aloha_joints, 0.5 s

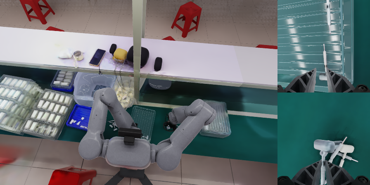R joints 35 -58 -93 -115 36 5 17, 283 -298 70, 0 0 -100, 92 40 -1, 4. L joints -11 -91 47 -128 -108 40 43, 204 7 71, 25 -3 -97, -94 21 -25, 14. Camera -106 -47 1334, 48 3 -88, 10 -100 1
[-0.197, -1.584, 0.824, -2.229, -1.887, 0.695, 0.753, 0.17, 0.619, -1.004, -1.615, -2.004, 0.631, 0.084, 0.291, 0.05]

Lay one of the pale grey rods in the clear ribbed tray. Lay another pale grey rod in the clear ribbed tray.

[-0.327, -1.516, 0.970, -2.285, -1.503, 0.641, 0.426, 0.16, 0.573, -1.249, -1.511, -2.017, 0.331, -0.052, 0.370, 0.00]
